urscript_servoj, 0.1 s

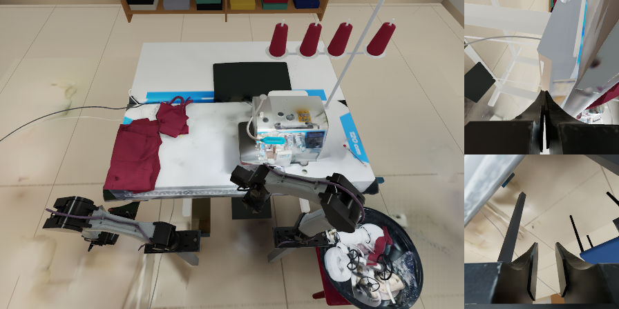R joints 55 82 48 -57 6 95, 109 -62 56, 8 -8 -99, -64 -77 1, 24. L joints 82 141 48 -5 75 7, 193 447 -68, 95 -17 -25, 25 -3 97, 0. Camera -179 42 971, 51 -3 -86, -4 -100 2
servoj([0.9665, 1.4243, 0.8345, -1.0028, 0.1060, 1.6644]) # right
rq_move(185) # right
servoj([1.4341, 2.4551, 0.8419, -0.0920, 1.3152, 0.1266]) # left
rq_move(255) # left

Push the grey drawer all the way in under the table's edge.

servoj([1.3632, 2.4463, 0.7617, 0.3894, 1.3442, -0.2545]) # left
